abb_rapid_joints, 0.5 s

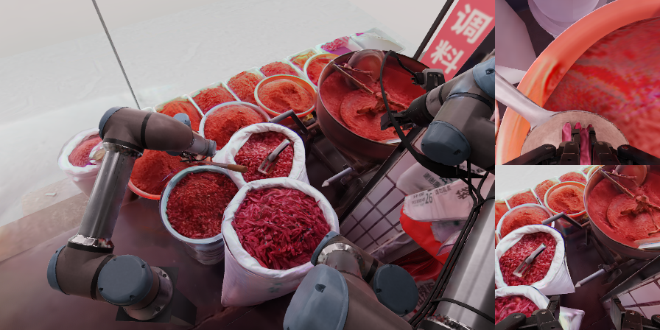R joints 54 -123 114 -100 -72 145, 396 -361 720, 43 6 -90, 6 -100 -4, 58. L joints 81 -19 77 -147 -90 -22, 720 355 40, -1 0 -100, -22 98 1, 12. Camera -133 48 1297, 55 0 -84, 3 -100 3
T_ROB_R: MoveAbsJ [54.1,-123.2,113.7,-100.4,-72.2,144.9], vmax, fine, tool0;
T_ROB_R: g_MoveTo 58.2;
T_ROB_L: MoveAbsJ [80.5,-18.6,76.7,-147.3,-89.8,-21.7], vmax, fine, tool0;
T_ROB_L: g_MoveTo 11.5;

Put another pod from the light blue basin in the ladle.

T_ROB_R: g_MoveTo 57.9;
T_ROB_L: MoveAbsJ [80.5,-18.5,76.7,-147.3,-89.8,-21.7], vmax, fine, tool0;
T_ROB_L: g_MoveTo 21.2;
